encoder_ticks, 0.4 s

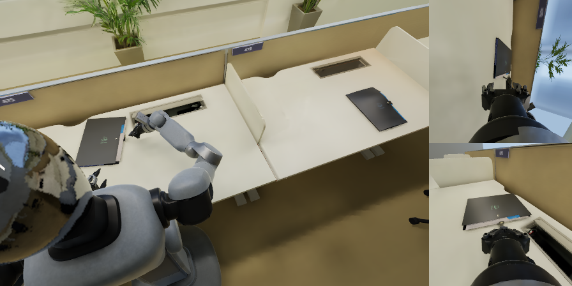R joints -27 72 -15 61 12 -25 -42, 635 20 45, 37 68 -64, 88 -47 1, 0. L joints 108 -58 -17 -125 -114 -16 -10, 385 159 111, 88 -23 -41, 41 -2 91, 71. Camera -171 -217 1066, 49 -19 -85, -33 -94 1
1736,2868,1876,2747,2182,1761,1575,0,3278,1394,1852,621,756,1863,1936,71

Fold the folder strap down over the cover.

1761,2939,1861,2690,2171,1754,1601,0,3278,1394,1852,621,756,1863,1936,72
